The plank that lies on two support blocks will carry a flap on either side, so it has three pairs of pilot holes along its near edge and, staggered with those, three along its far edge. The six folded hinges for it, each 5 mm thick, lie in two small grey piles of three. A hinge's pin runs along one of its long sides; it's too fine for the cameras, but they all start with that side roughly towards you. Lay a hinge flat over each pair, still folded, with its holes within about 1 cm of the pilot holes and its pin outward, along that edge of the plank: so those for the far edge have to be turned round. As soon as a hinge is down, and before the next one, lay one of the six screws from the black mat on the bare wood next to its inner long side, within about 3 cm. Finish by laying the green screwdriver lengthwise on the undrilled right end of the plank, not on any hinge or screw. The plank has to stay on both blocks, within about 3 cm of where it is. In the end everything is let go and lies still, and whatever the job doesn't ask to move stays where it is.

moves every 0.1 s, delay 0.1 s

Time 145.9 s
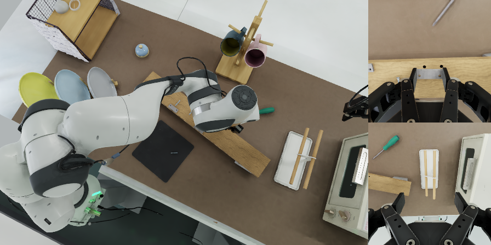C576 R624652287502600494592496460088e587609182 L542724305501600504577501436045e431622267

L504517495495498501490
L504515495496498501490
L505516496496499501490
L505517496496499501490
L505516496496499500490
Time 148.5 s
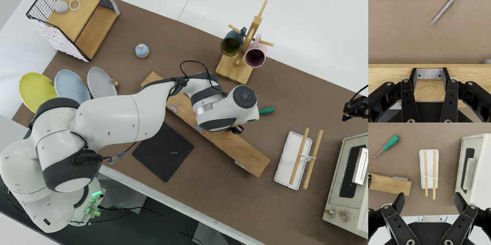C576 R624652287502600494592496460088e587609182 L543731304500600500579500438049e435625269

L499494500500500500514
L497488499500504500500
L495484498500507500500
L483482492500513500460
L473482486500516500460
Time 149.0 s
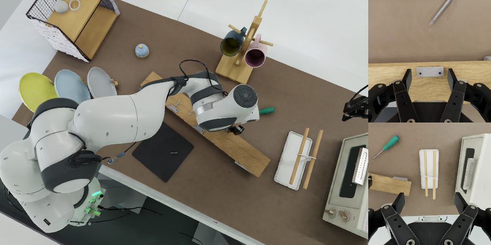C576 R624652287502600494592496460088e587609182 L543728304500600499575500433063e433623268

L461486480500518500460
L451490477501517500476
L454494480501514500493
L452498480502513499500
L452500479502513499500
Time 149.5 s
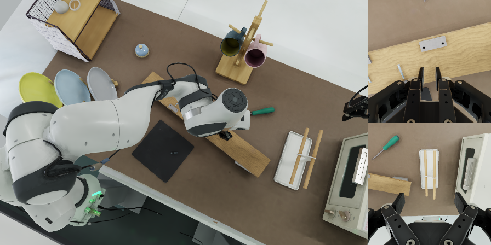C576 R624652287502600494592496460088e587609182 L531724297499600498559500419023e425616262

L452502479501513498500
L450504478502513498500
L449505478502514498500
L450506479503513499500
L450508479503514499500
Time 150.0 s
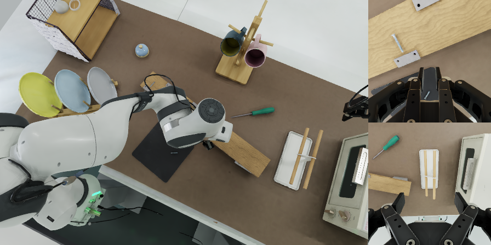C576 R624652287502600494592496460088e587609182 L517725290499600497546498411023e415609253

L451510480503514499500
L453512481503514498500
L453516482503515498500
L455519483503516498500
L465516488503513499500
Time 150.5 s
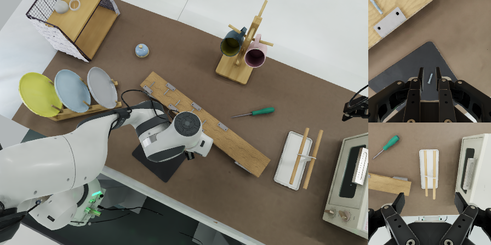C576 R624652287502600494592496460088e587609182 L502730281499600497529497404023e407605243

L471518490503514499500
L479518492503514499500
L485517493503513498500
L489517494502511498500
L492516495502510499500
